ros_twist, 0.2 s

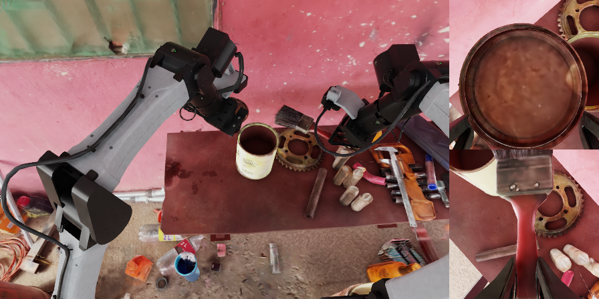R 352 -263 189, 24 32 -91, 76 -65 -3, 20. L 420 3 194, 32 -26 -91, -64 -77 -1, 95. Camera -2 17 693, 55 -3 -83, -6 -100 0

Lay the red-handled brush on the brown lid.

right_twist: {linear: {x: 0.001, y: -0.001, z: 0.004}, angular: {x: 0.01, y: 0.00, z: 0.00}}
right_gripper: {position: 0.009}
left_twist: {linear: {x: -0.008, y: -0.031, z: -0.004}, angular: {x: 0.01, y: 0.01, z: 0.00}}
left_gripper: {position: 0.093}
